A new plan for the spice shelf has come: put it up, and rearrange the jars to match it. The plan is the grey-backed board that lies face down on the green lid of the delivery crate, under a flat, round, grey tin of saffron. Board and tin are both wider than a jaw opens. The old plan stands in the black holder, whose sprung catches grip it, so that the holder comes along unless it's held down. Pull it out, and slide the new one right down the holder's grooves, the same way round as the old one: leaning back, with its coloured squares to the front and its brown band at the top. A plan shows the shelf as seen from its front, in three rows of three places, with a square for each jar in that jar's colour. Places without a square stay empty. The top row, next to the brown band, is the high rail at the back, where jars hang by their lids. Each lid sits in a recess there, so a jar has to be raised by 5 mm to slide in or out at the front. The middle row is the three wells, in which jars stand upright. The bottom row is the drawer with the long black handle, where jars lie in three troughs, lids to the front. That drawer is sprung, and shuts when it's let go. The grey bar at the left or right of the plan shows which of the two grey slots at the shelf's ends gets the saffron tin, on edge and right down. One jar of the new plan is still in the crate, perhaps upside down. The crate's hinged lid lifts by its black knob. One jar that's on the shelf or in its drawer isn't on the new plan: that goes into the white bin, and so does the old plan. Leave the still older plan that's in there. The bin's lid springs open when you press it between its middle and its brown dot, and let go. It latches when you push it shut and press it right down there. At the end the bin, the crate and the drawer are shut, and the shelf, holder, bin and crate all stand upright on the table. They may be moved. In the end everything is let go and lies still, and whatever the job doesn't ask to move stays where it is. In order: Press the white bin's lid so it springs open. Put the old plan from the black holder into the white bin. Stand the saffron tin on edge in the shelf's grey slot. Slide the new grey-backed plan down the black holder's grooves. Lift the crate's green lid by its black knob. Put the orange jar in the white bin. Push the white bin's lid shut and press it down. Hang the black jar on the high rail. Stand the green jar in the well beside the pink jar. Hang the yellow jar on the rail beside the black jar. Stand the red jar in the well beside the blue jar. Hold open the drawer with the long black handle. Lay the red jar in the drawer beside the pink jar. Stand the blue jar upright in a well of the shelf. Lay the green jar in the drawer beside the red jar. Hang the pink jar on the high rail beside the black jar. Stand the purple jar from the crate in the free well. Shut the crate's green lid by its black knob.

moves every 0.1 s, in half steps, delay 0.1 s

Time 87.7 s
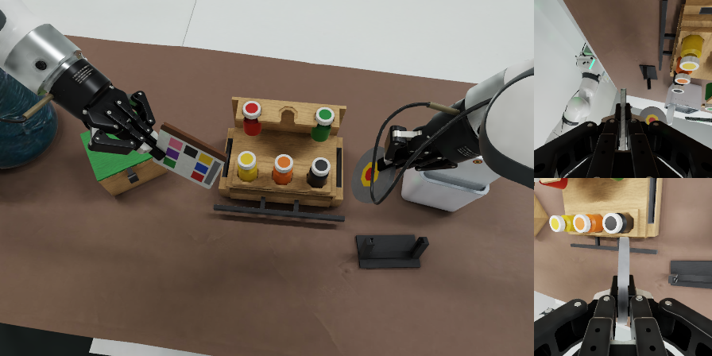C565 R550629314459590511590542491010e589555188 L463623315568558455530533589007e400556230

L594466476417512561494
L583470483427512558494
L546482498451508541494
L517490508471504526494
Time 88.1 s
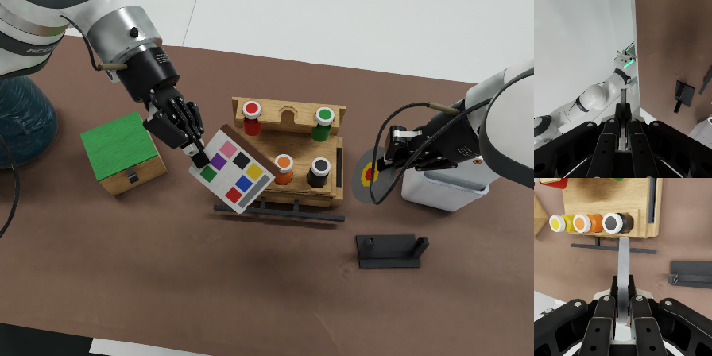C565 R550629314459590511590542491010e589555188 L480617308550550429522572566007e408561247

L496494513486500514494
L485490508491498509494
L484488504493496509494
L484490504493496509494
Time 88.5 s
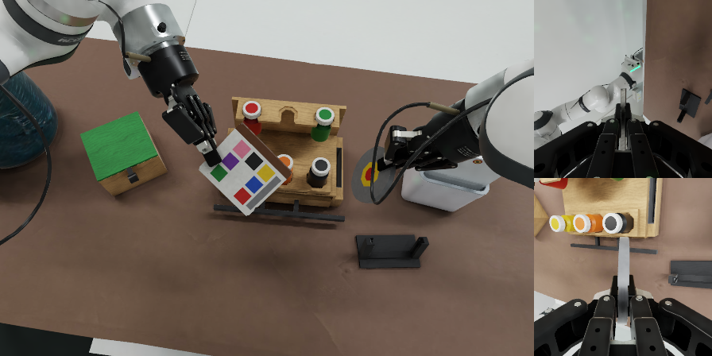C565 R550629314459590511590542491010e589555188 L483617309545547424518578560007e411565253

L486494504495498507494
L490498503
L496502503
L500506500
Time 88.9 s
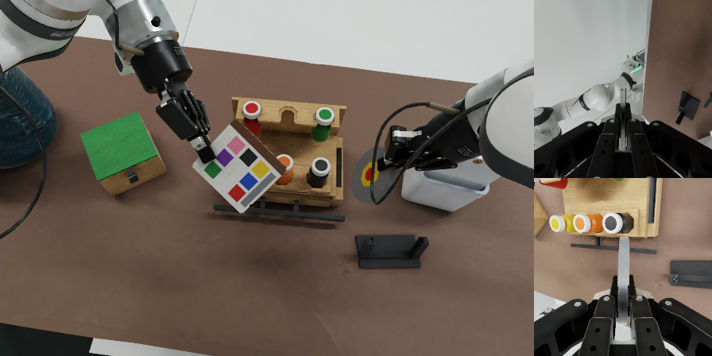C565 R550629314459590511590542491010e589555188 L481615309545547424516580558007e411565253

L502506500
L502504500
hold
hold
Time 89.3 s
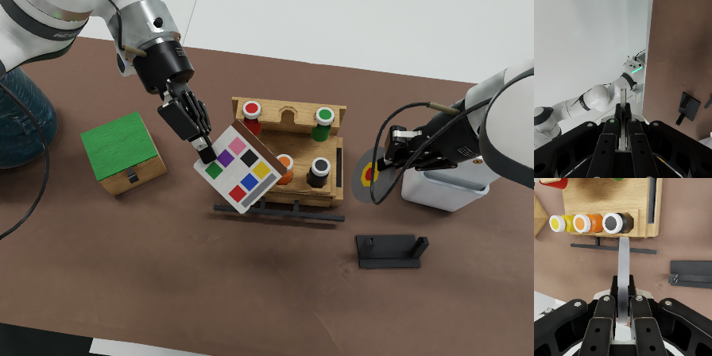C565 R550629314459590511590542491010e589555188 L481616309545546424516580558007e411565254

hold
hold
hold
hold
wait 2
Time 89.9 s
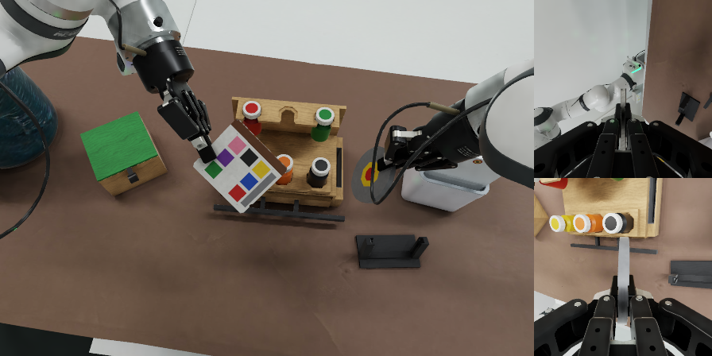C565 R550629314459590511590542491010e590555189 L481616309545547424515580558007e411565254

hold
R500502502500500498490e503500504
R500506512497498494490e515498520
R499516526494498487490e528498547
R502534548491500477490e539498580
R503558572490502467490e539506614
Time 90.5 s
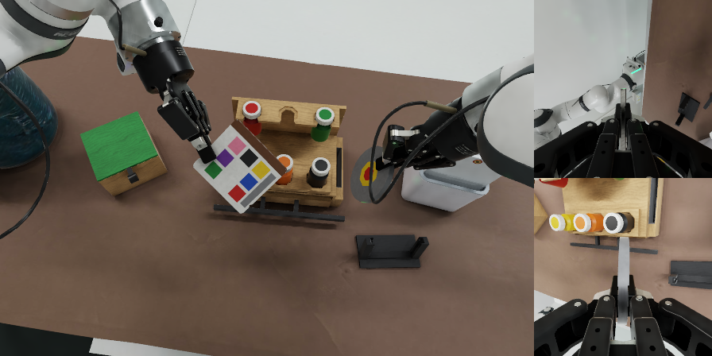C565 R550630314460591509591541492010e591555191 L481616309545547424515580558007e411565254

R498582595491504459490e527516642
R492604610494504450490e505530659
R487616619501504445490e481542660
R481616617507502443490e456552645
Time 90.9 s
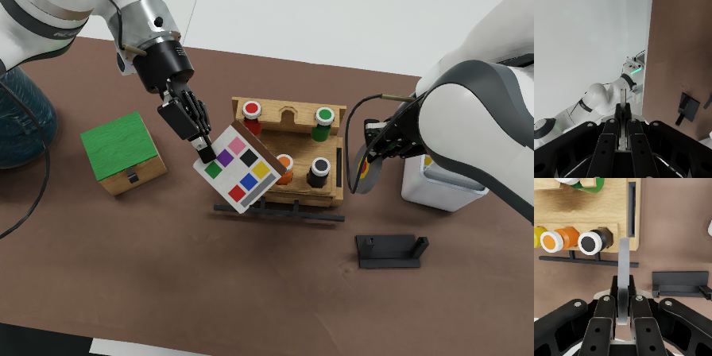C565 R550642325479598504597521490010e595556208 L481616309545547424515580558007e411565254

R478602608513502446490e441554621
R480576591516500452490e437550591
R487540570515500464490e453536557
R498508549513502478490e473520528
